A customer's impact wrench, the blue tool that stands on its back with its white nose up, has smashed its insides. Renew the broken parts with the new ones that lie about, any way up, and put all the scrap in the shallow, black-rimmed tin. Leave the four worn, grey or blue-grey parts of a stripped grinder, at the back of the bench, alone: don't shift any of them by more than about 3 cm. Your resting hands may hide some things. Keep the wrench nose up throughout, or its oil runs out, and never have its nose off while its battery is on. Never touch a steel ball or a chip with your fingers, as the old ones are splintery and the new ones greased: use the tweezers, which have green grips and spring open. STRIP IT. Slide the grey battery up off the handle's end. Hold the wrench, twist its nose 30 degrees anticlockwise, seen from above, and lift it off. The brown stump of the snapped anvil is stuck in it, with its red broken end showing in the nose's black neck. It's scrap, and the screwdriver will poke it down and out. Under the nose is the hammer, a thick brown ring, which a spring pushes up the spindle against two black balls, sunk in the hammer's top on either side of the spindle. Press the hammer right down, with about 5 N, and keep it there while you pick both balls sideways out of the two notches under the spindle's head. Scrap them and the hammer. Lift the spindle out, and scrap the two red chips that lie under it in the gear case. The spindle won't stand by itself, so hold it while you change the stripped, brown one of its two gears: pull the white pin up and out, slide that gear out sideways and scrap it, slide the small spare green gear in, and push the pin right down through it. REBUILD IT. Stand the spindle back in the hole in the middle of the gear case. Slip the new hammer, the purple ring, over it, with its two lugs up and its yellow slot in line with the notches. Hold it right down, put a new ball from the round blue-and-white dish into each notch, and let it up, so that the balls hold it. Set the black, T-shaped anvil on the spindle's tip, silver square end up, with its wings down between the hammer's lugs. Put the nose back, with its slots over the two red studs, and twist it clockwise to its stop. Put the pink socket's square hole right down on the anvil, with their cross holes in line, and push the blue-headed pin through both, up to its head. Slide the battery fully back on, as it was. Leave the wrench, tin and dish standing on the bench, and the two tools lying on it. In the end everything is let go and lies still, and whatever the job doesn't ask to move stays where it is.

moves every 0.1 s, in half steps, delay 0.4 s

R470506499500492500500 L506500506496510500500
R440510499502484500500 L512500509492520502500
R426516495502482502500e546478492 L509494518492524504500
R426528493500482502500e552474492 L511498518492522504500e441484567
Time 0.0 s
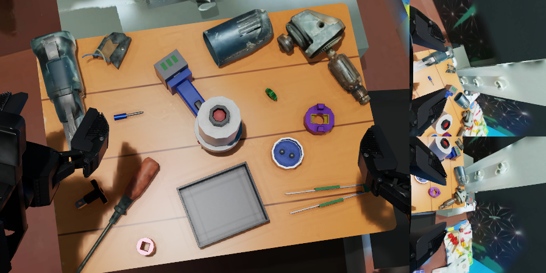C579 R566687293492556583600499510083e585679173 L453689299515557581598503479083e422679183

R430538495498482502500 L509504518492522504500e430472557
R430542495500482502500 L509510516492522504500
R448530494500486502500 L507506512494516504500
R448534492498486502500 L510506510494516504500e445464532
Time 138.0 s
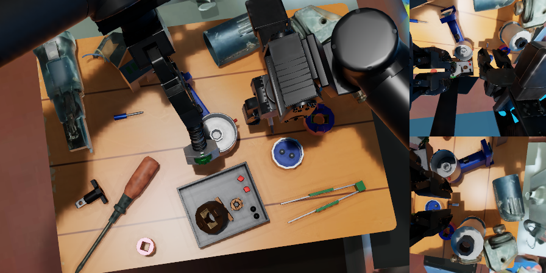C579 R528741306500600503597499525025e579655254 L495714297541569441520430432007e437626276

R504502502
hold
hold
hold
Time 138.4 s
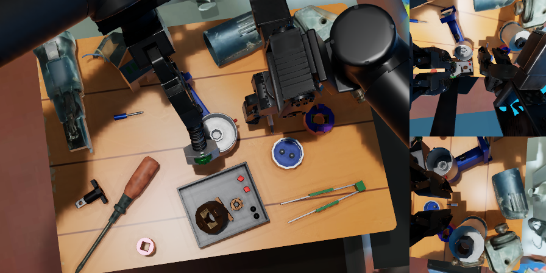C579 R528743306500600500598500520025e578655255 L495714297541569441520430432007e437626276

R498516498
R498526498
R500528496
R500526496
R500518496
R500514496
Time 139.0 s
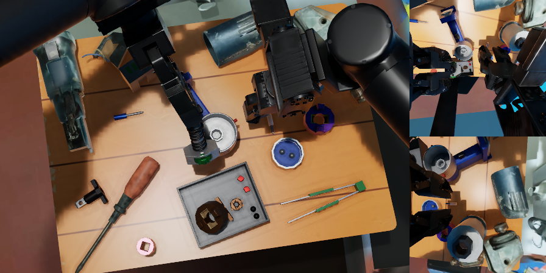C579 R528745306500600500598500520025e577654256 L495714297541569441520430432007e437626276

R500514498
R500516498
R500516498
R500516498
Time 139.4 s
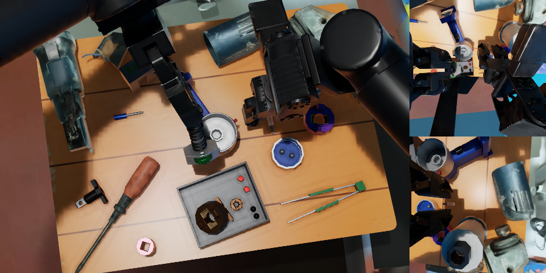C579 R528749306500600500598500520025e576655256 L495714297541569441520430432007e437626276

R500510498500502500475
R502504498500502500475
R502502496500500500482
R500500498500500500493
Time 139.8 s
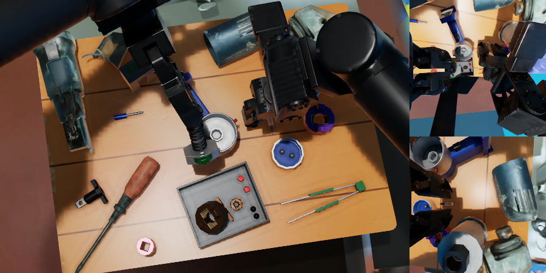C579 R528751306500600500598500520025e575655256 L495714297541569441520430432007e437626276

R498500498500500500493
R498500498500500500493
hold
hold
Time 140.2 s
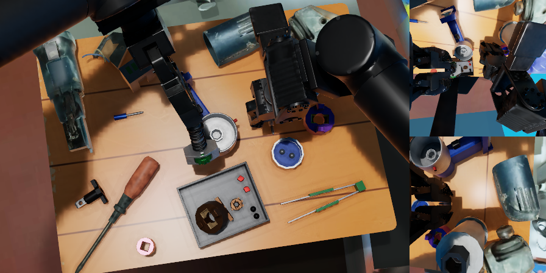C579 R528752306500600500598500520008e575655256 L495714297541569441520430432007e437626276

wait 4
R500480500
R500460500
R496432502512498503493
R494412500524496507493
R477406487532494509493
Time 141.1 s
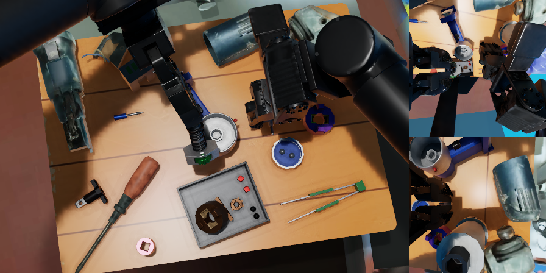C579 R528752305500600500598500519008e576655255 L495714297541569441520430432007e437626276

R463408478536492510493
R446416464539492512493
R446422460540494510492
R432432449539492512492e532518457
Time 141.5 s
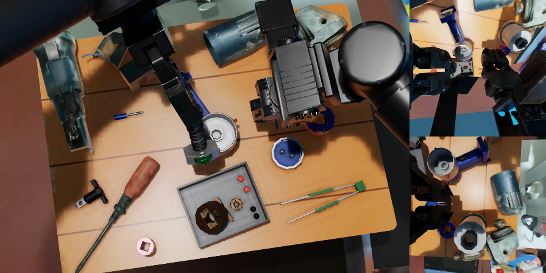C579 R529738306499599511598499520008e586657250 L495714297541569441520430432007e437626276

R430440445537492512492e520518461
R434458447532492511492
R442474455524494509492
R454484464518496505492
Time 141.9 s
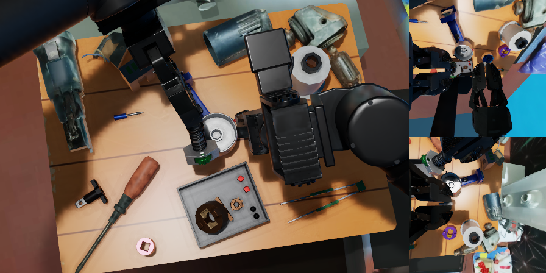C579 R520721300492592538597499523008e596662240 L495714297541569441520430432007e437626276

R465486472514498503492
R469496479510498504492
R473502487510498504492
R476504491508498504492
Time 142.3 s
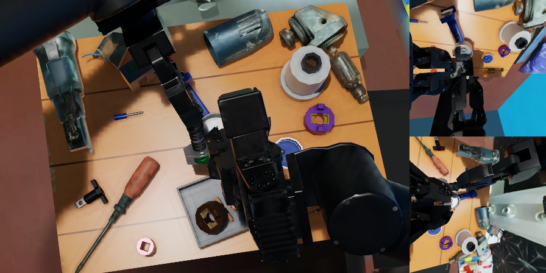C579 R508713292485581557597500526008e597666233 L495714297541569441520430432007e437626276

R480504491506498504492
R482502493506498504492
R484504493506498502492
R484504493506498502492
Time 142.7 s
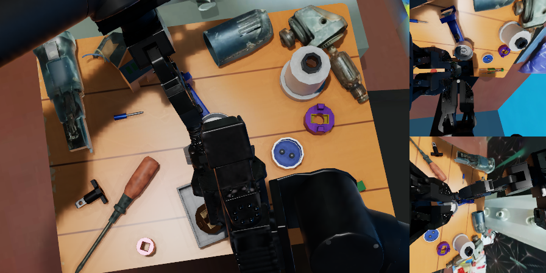C579 R503712289483575563596499526008e595669230 L495714297541569441520430432007e437626276

R484504495506498502492
R490502494
R494502496
hold
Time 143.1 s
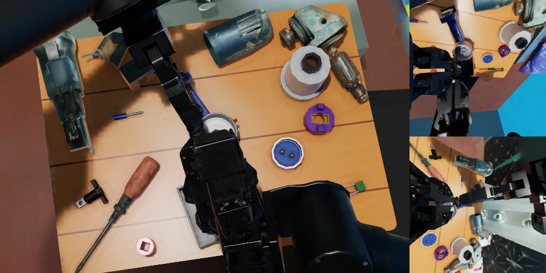C579 R500712289481572567596500527008e594671228 L495714297541569441520430432007e437626276

hold
hold
hold
R500504504
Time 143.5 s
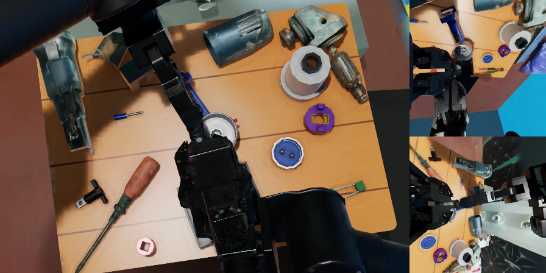C579 R498713288480570568596500528008e593672227 L495714297541569441520430432007e437626276

R498508508502500500492
R498508508
R498508506
R498508508502500500492
R498506508
R500508502e495508486
R500508500e495510484
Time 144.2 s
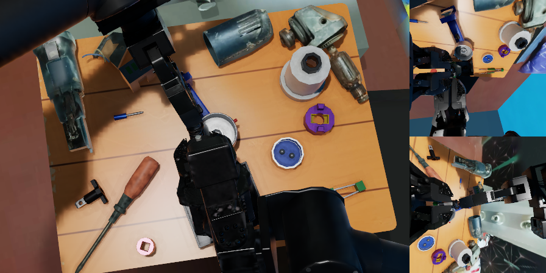C579 R498714289480570569596500528008e593672227 L495714297541569441520430432007e437626276

R502508496
R502506498
R502506496
R504508496
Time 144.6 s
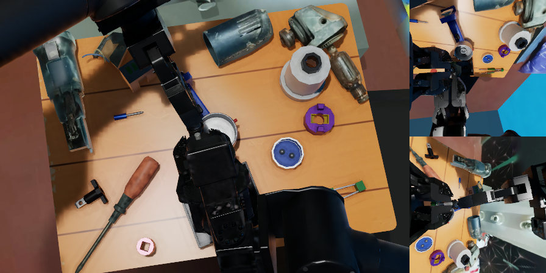C579 R497715290480569570596499528008e592673226 L495714297541569441520430432007e437626276

R504510492
R504512490
R504510492e499508480
R504508492e499510480
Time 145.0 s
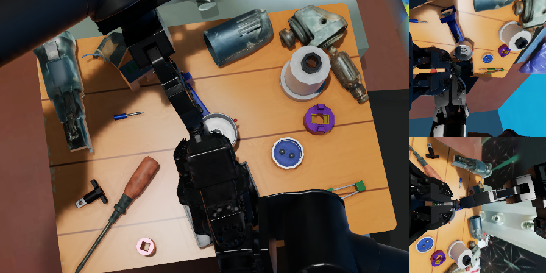C579 R498716289480569570596500528008e592673225 L495714297541569441520430432007e437626276

R504508492
R502506494
R502502496502500500517
R502502498500500500517
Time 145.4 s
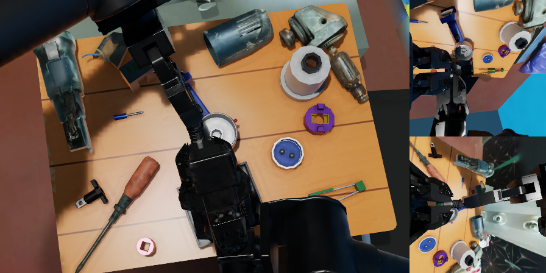C579 R498718288480569569596499528008e592674223 L495714297541569441520430432007e437626276

R500502498500500500515
R500500500500500500507
hold
hold
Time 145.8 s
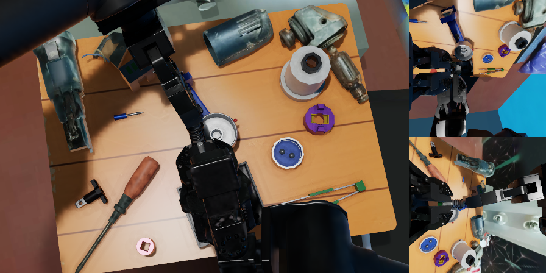C579 R499719287481569570596499527013e592675221 L495714297541569441520430432007e437626276

hold
hold
hold
hold
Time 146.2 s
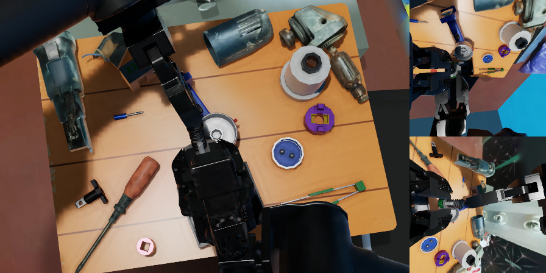C579 R499719287481569570596499527024e593675220 L495714297541569441520430432007e437625276

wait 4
R503484484 L502496500510512504493
R509468470 L502492500518524505493
R532470465 L506486502520528503493
R555482468 L506490502520526503493
R557490473e552482456 L504494500516520503493
R555498484496504502500e546482454 L506496500516520501493
R566510489492508504500 L506498502520522501493
R558512495494508504500 L506496500516520501493
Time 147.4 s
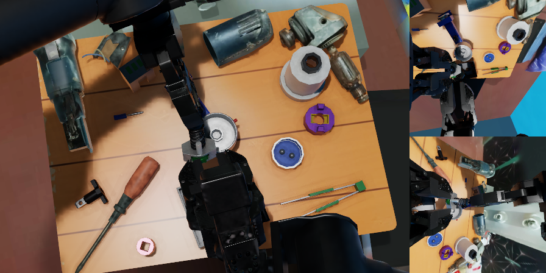C579 R503715281481569570596499528024e597673218 L496713296531576443511438422007e437621277

R542510496486516509500 L506496502516522499493
R534510497477524513505 L508498502522526499493e490492498
R538508502475528513508 L512498499524530497493e486492499
R540512504476528511507 L514498499524530495493
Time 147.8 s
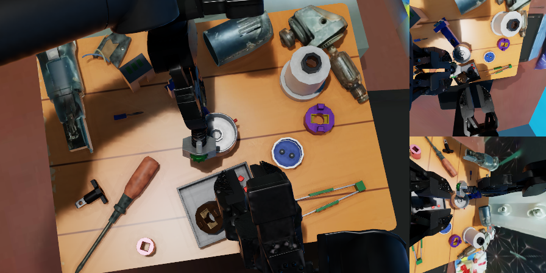C579 R514715278481571568597501525024e607669211 L497712296523583449501447415007e437618277

R540514502476526511507 L512500499524530495493
R540514502475526513505 L510500500524528493493
R542512504474528511505e507496488 L510502500522528493493
R542514504476528511500e507496488 L510504500522530493493
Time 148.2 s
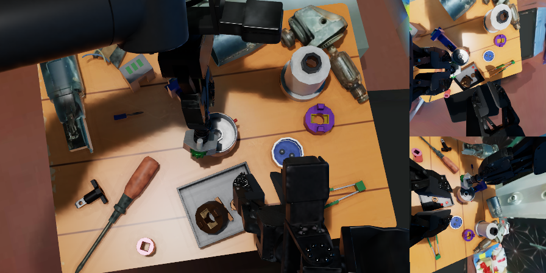C579 R521718277484579559599512511027e611667208 L499712296516589457485459410007e435616277

R540516502475528513505 L510506502522530491493
R542516502474528511500 L508506502522530489493
R542516504476528511506 L504508502521530487493
R540516502474528511505 L504510500519530487493e468508491
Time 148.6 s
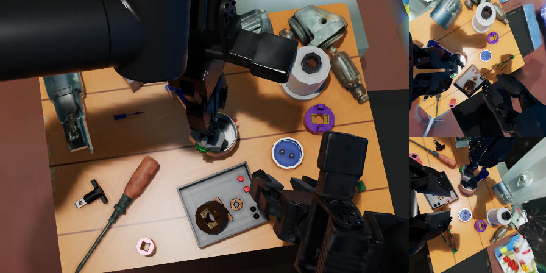C579 R529721276486588545597522487035e613665206 L502713296512595471462477410007e432613276

R540518502474528511505 L500522500512520491493e480518493
R540518504474528511500 L500534498506510496493
R540520502474528511500e520478507 L498526498
R540520502474528511500e520474509 L498512498
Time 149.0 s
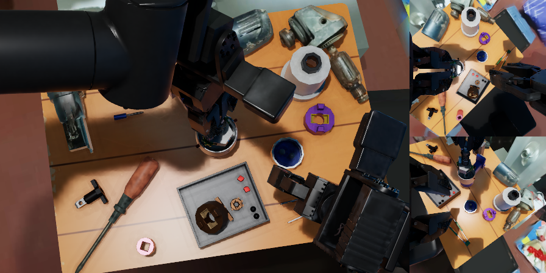C579 R536724275484594530590527465040e615663205 L505714296515597483442495419007e428612276

R538520502474526511500
R536520502474526511500
R538522504476528511500
R538524502474528511500
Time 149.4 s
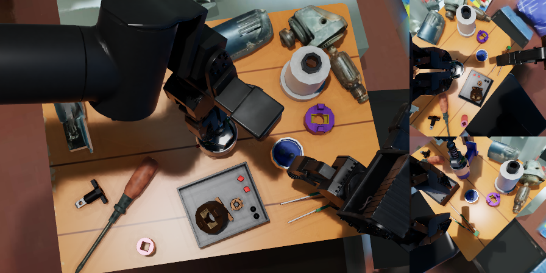C579 R542727274479597515578526444043e617661205 L504718296517597485436499423007e426615275

R536528500472528511500e508486510
R534528501474528511500e509488512
R524518501486516505500
R516518499486514505500
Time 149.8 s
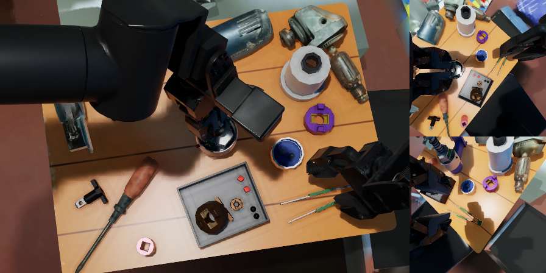C579 R548731274471596501564521426043e619658205 L505718296517597485436500423007e426615275

R512520499484516507500
R516522501484516507500
R512512501490510504500
R506510502492508502500
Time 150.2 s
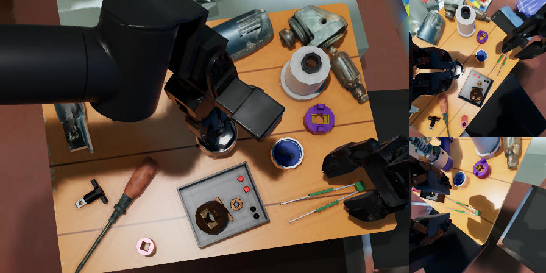C579 R553735273464593493552513416043e620657206 L505718296517597486436500423007e426615275

R500512500492508502500
R500514498490510504500
R502514498490510504500
R504514500490510504500
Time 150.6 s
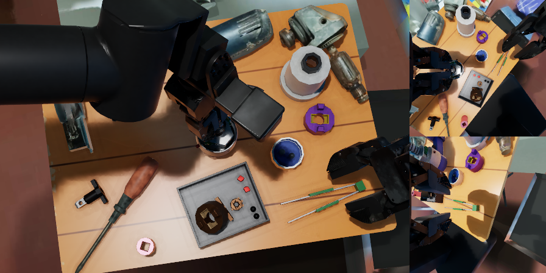C579 R555739273459590487544507410043e619658207 L505718296517597486436500423007e426615275

R502510500490508502500
R504506500496504500500
hold
hold
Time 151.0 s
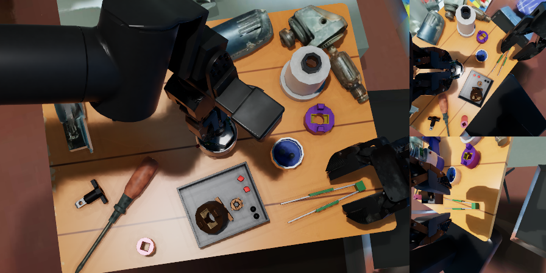C579 R554741272454588484537503407043e617660207 L505718296517597486436500423007e426615275

hold
hold
L500504500
L500510500
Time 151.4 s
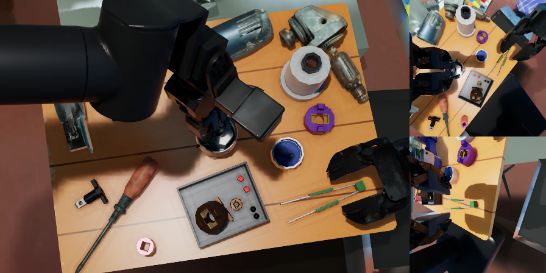C579 R554742272453587483535500406043e616661207 L505718296517597486436500423007e426615275

L500512500
L500514498
L502512500
L500512498
L500510500
L500512500
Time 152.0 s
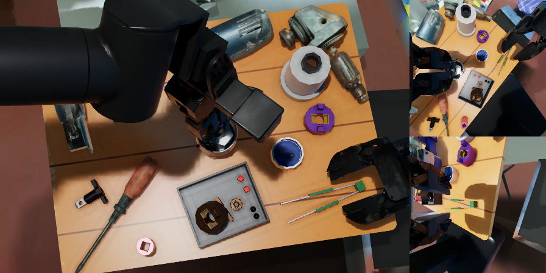C579 R555742272453587483535500406043e616661207 L505720296517597486436500423007e426616275

L502512500
L500506500502500500518
L500502500502500498518
L500500498500500500516
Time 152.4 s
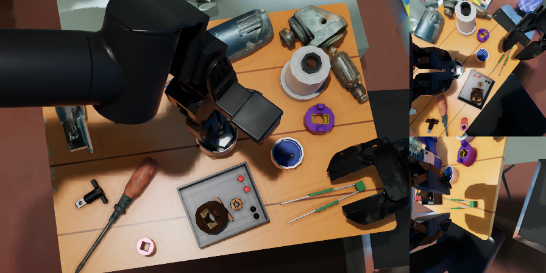C579 R555742272453587483535500406043e616661207 L505723296517597486436500423007e427617275

L498500498498500500507
hold
hold
hold
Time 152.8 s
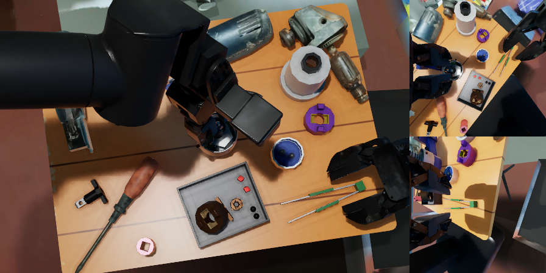C579 R555742272453587483535500406043e616661207 L505724296518598487436501423019e427618275

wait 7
R488514497
R480526491500502500500
R479524487
R487522489
R488522495
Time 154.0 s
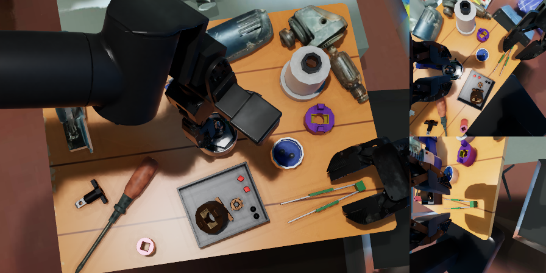C579 R554742272453587483535501406043e616661207 L505724296518597486436500423024e427618275

R488522495
R492516494
R494512496
R494512498
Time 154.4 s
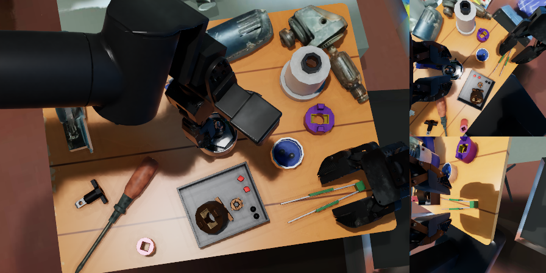C579 R551746271453587484534501406043e614663207 L505724296518597486436500423024e427618275

R494512496
R494512496
R494512498
R496508498498500500464
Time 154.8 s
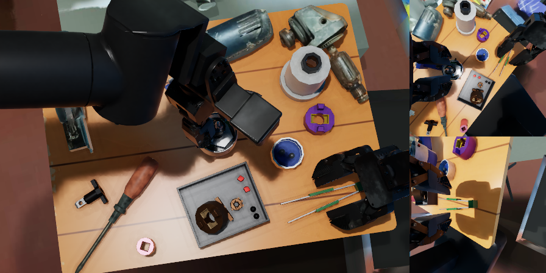C579 R549749270453587484534501406043e613664207 L505724296518597486436500423024e427618275

R500504500498500500464
R500500500498500500471
R500502498498500500488
R500502498500500500493
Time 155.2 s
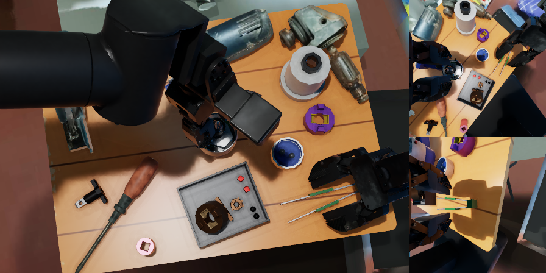C579 R548751270453587483534500406040e612665207 L505724296518597486436500423024e427618275

R500502498500502500493
R500502498500502500493
hold
hold
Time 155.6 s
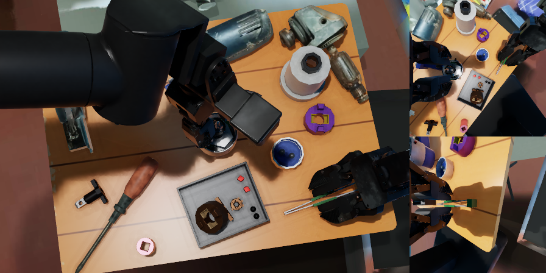C579 R548751270453587483534500406015e612665207 L505724296518597486436500423024e427618275

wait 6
R500482498 L498480502
R500462498 L494458504
R500456502510490500490 L502446508500492496500
R500462504520480499490 L510446508498484494500
R502474500528474499490 L524474501496474490500
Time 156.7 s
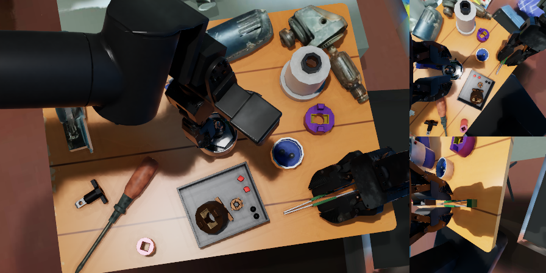C579 R548751270453587483534500406015e612665207 L504723296517597485436500423024e427617275

R504478500530474499490 L536498498495468488500
R508482496528474499490 L538516488491466486500
R508482498530472499490 L538518488491466484500
R508482498530472497490 L536520490493466484505
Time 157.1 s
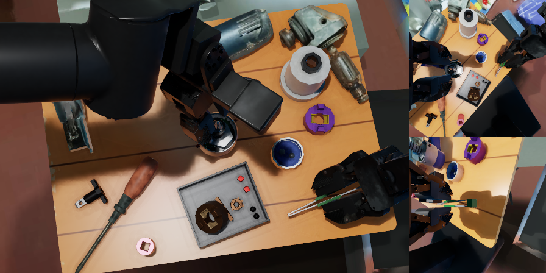C579 R549744270455588487542508409015e616662205 L505715296521597485443500418024e424615274

R506482498528472497490 L534522491495466486505
R506482498528472499490 L536522488495466486510e489562482
R508484498530474499490 L536522488495466484508e489566478
R510484496530474499490 L536524488495466482513
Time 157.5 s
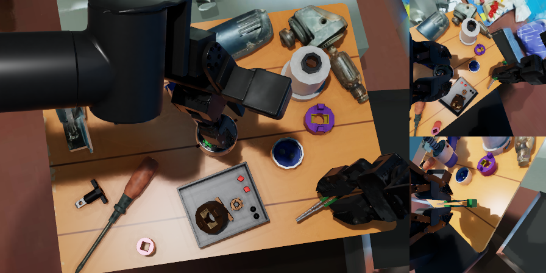C579 R551741270458591498558525423015e621656203 L512717296534593488465501406024e422621273

R508482494528472499490 L534524489497466484509
R508484496528472499490e515472485 L532524491497466484513
R508484496528472499490e515470483 L534524489497468484509
R508484494528472499490 L532526493499466484513
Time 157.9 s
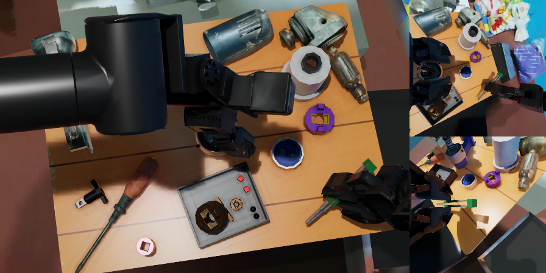C579 R553738270459591510572538442015e626650200 L519722295546589496489501401033e421632270

R510484496528472497490 L534526491501466484509
R508484494528474497490 L532526491501466484513
R508484494528474499490 L534526491501466484509
R508484494528472499490 L534526493503466484509e508568450
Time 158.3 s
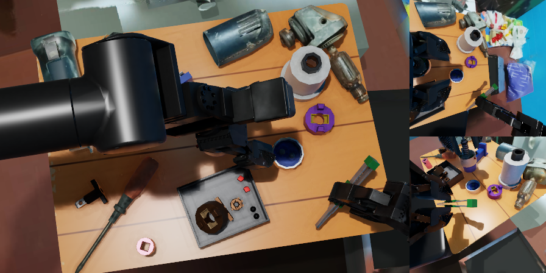C579 R554736269458589519581546463015e629644198 L525726294554584507511501401045e419642265

R510486494528472499490 L534528493505466486506e514568445
R508486494528474499490 L532528495505466486500
R508486492528474497490 L532528495505466486500
R506486492526474499490 L530530501507466486500
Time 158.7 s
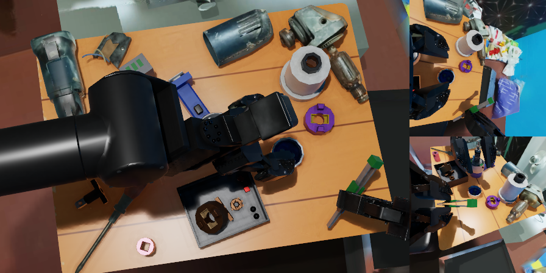C579 R557733269454584530587550493015e633634196 L532732294560576526539501408059e419655256

R506488490526474499490 L530530499507466488500
R510490490528474499490 L528530503508466490500
R509490488526472499490 L530528505509466488500
R514494489526474497490 L527528511512466489500
